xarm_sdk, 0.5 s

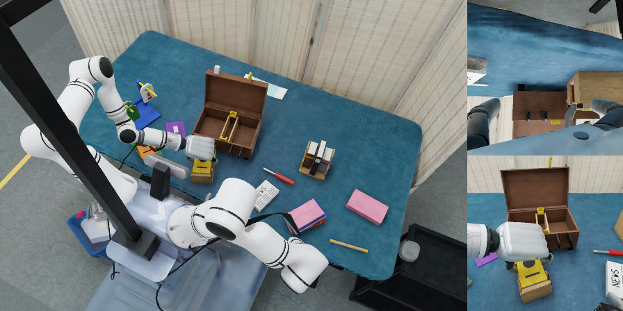R 213 -108 63, 81 30 -50, -35 94 0, 98, tips -5 68 144, -12 154 151, -15 87 76, -34 78 72, -51 80 66. L 306 31 64, 0 -1 -100, 35 -94 1, 63, tips 5 81 136, 19 137 151, 21 87 84, 37 78 73, 54 80 67. Camera -237 -341 1155, 48 22 -85, 42 -91 1
right.set_servo_cartesian([212.6, -107.8, 62.9, 179.7, 60.0, -160.0])
right.set_gripper_position(799)
right.move_thumb(-4.9, 68.0, 144.3)
right.move_index(-11.6, 154.4, 151.4)
right.move_middle(-15.4, 86.7, 76.4)
right.move_ring(-34.2, 78.5, 72.4)
right.move_little(-51.5, 80.4, 66.3)
left.set_servo_cartesian([306.5, 30.6, 64.2, 179.3, 0.4, 20.3])
left.set_gripper_position(519)
left.move_thumb(4.5, 81.2, 135.7)
left.move_index(19.2, 137.0, 151.4)
left.move_middle(21.2, 86.7, 83.8)
left.move_ring(37.0, 77.7, 72.6)
left.move_little(54.3, 79.9, 67.2)

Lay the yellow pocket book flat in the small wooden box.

right.set_servo_cartesian([212.6, -107.7, 62.8, 179.7, 60.0, -160.0])
right.set_gripper_position(850)
right.move_thumb(-4.9, 68.7, 144.0)
right.move_index(-11.7, 153.7, 151.5)
left.set_servo_cartesian([302.4, 26.4, 53.9, 179.8, 0.0, 20.5])
left.set_gripper_position(127)
left.move_thumb(4.5, 81.1, 135.9)
left.move_index(19.2, 136.7, 151.4)
